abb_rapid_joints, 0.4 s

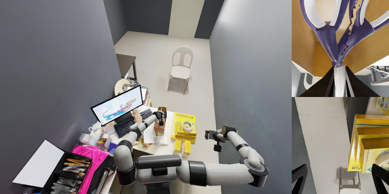R joints -100 92 -115 -92 -79 -46 -1, 214 -483 271, 20 -6 -98, 28 96 0, 89. L joints -39 -11 -55 -52 -107 -30 -47, 555 -142 117, 55 -8 -83, 16 99 1, 14. Camera -98 47 1231, 63 -3 -77, -8 -100 -2
T_ROB_R: MoveAbsJ [-100.3,91.5,-114.8,-91.7,-78.9,-45.9,-1.2], vmax, fine, tool0;
T_ROB_R: g_MoveTo 89.0;
T_ROB_L: MoveAbsJ [-39.3,-11.5,-55.0,-52.2,-106.9,-29.6,-46.8], vmax, fine, tool0;
T_ROB_L: g_MoveTo 13.6;

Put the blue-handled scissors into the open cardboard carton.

T_ROB_R: g_MoveTo 90.0;
T_ROB_L: MoveAbsJ [-34.8,-21.4,-49.1,-34.7,-121.4,-25.3,-36.9], vmax, fine, tool0;
T_ROB_L: g_MoveTo 0.0;
